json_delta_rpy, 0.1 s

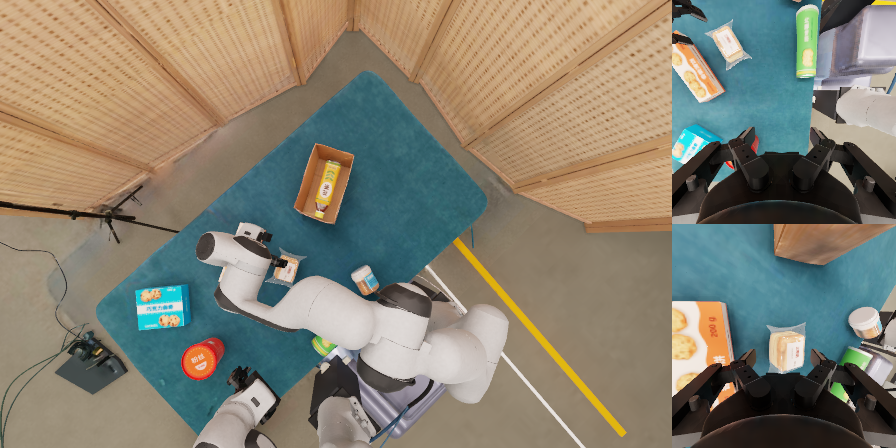R 561 12 111, -34 -14 -93, -82 -45 37, 85. L 324 240 297, -3 -1 -100, -100 1 3, 85. Camera 468 -185 1191, 3 -3 -100, -68 -73 0

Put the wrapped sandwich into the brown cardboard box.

{"right": {"position": {"x": -0.6, "y": -0.8, "z": -2.0}, "rotation": {"roll": -0.1, "pitch": 0.1, "yaw": 0.0}}}
